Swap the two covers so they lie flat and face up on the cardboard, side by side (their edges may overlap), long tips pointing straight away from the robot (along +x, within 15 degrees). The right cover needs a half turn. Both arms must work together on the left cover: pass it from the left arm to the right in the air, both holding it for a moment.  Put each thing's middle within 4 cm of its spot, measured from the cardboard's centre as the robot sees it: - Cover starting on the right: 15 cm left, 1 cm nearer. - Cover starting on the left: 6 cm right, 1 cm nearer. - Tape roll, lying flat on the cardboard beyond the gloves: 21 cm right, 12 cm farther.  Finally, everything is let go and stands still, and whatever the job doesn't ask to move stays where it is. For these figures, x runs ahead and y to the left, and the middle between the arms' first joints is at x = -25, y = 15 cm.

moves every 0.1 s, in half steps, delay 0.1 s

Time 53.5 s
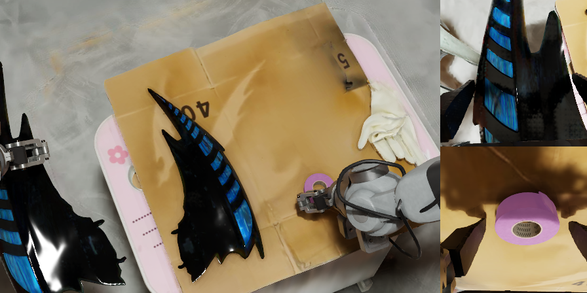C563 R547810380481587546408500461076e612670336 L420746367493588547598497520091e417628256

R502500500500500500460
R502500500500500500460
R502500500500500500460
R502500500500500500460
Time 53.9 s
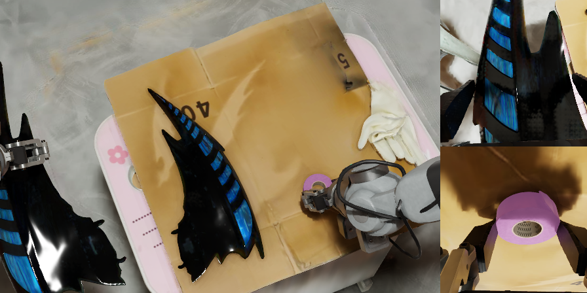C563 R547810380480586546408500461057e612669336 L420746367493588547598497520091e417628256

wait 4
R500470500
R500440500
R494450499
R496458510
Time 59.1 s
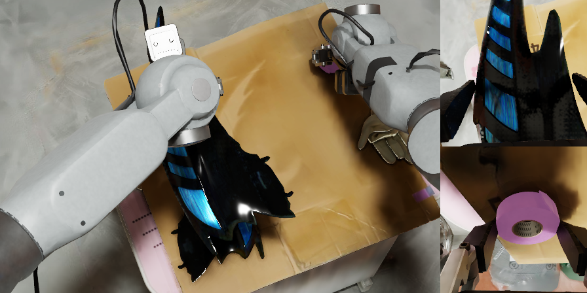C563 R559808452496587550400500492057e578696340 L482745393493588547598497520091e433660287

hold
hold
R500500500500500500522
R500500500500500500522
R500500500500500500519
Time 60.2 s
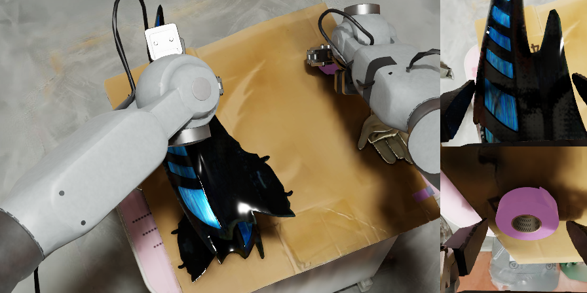C563 R559807451497586550400501492078e581693340 L482745393493588547598497520091e433661287

R487416435497496516500
R465438423495492528500
R467462419494490532500
R472466426496492534500
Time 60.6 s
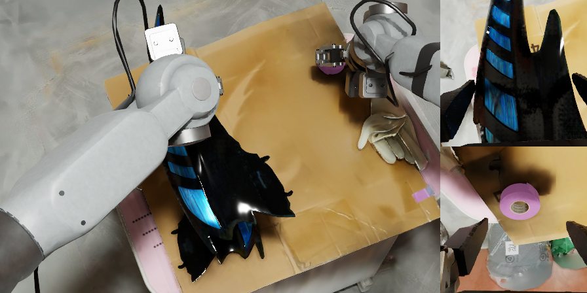C563 R558792440486585550401489490078e602674340 L482745393493588547598497520091e433661287

R482482450496496524500
R482482452498494524500
R475472443498494532500
R493482456496498522500
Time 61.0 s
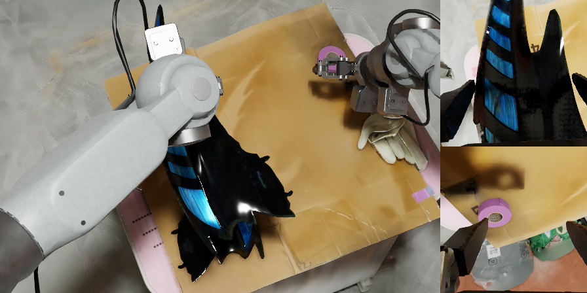C563 R554787430466581548406469486078e617670334 L482745393493588547598497520091e433661287

R486480453496496522500
R473468443498492532500e564510458
R495482457498496522500e553512465
R492484454496498522500
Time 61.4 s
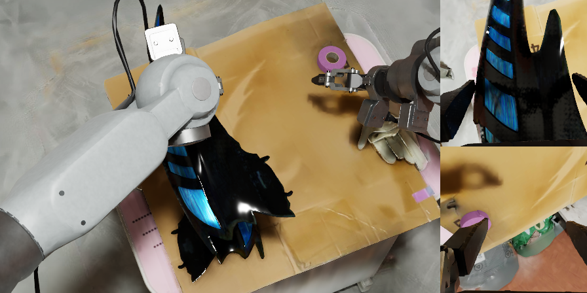C563 R552782420451574545414452484078e629670327 L482745393493588547598497520091e433661287

R473470443496494532500
R493484456498496522500
R493486456498496522500
R480472442496494532500
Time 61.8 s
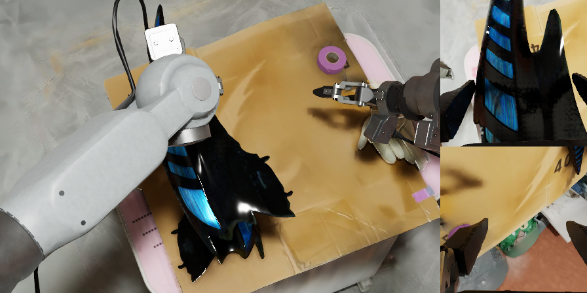C563 R548777411436564542424437482078e637672321 L482745393493588547598497520091e433661287

R495488457497498520500
R491488456496498522500
R480474442496494532500
R500492455497498520500
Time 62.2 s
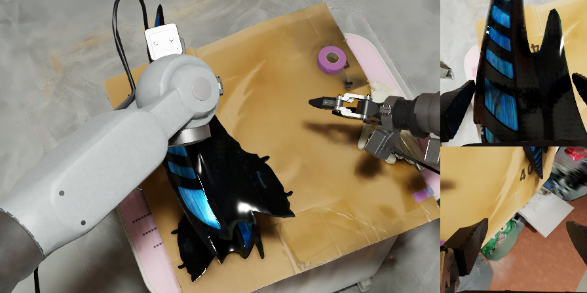C563 R544771401423551539439423481078e642673316 L482745393493588547598497520091e433661287

R495492457497498520500
R482478442496494532500
R493494456496496522500
R496498455497498520500e510518488
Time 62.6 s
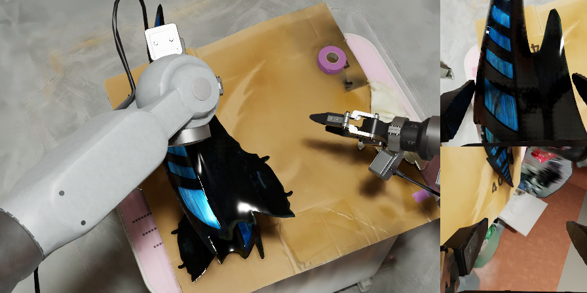C563 R542767392414536536455413480078e645675313 L482745393493588547598497520091e433661287

R488480443498496532500e508522487
R496496455497496520500
R493498458495496519500
R485480445496496532500
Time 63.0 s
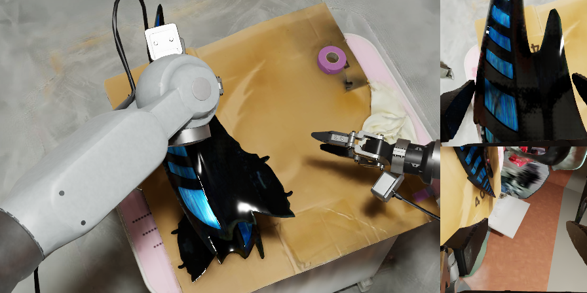C563 R540764383408521533471406480078e646678311 L482745393493588547598497520091e433661287

R493500458497496520500
R493502456497496520500
R485484445498496532500
R491502456495496519500
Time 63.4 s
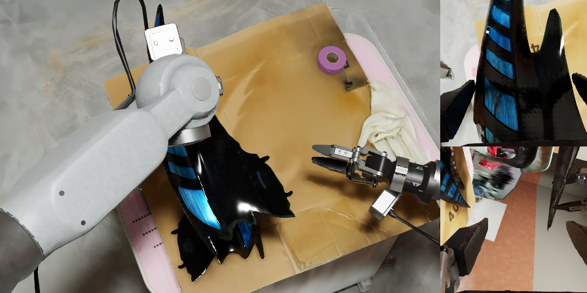C563 R537759373405502530492402480078e644682313 L482745393493588547598497520091e433661287

R491502458495496517500
R486482451499496528500
R473490445495494528500
R469490458496494524500e483546503
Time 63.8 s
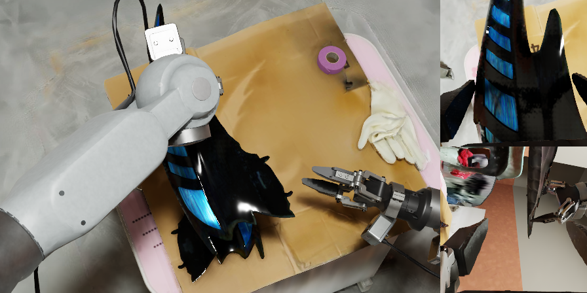C563 R534757363405485527511402483078e641688315 L482745393493588547598497520091e433661287

R462484475499496518500e488540500
R458486487498498514500
R451482500499500508500
R453486504
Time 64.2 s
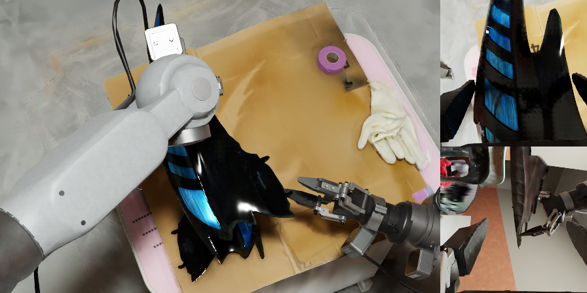C563 R525754359407474525522404484078e637694316 L482745393493588547598497520091e433661287

R460486507
R479492504e499512496
R483492503e501514494
R485496505
